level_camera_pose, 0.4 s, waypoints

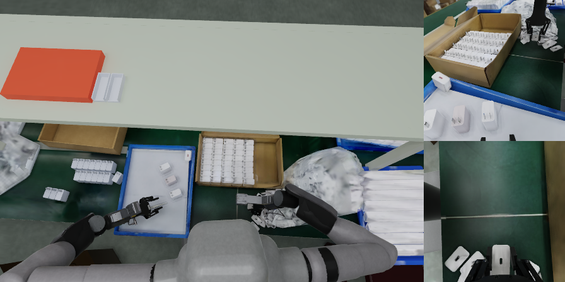R 161 1165 155, -36 93 2, 11 2 99, 25. L -256 1114 160, 72 57 39, 39 14 -91, 36. Camera 1228, -1 93 38, 100 1 0
R540791289464593502511502599025 L436779290572557539539514409036

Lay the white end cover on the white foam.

R521779300444581514541512590000 L466772294566551555548527417055
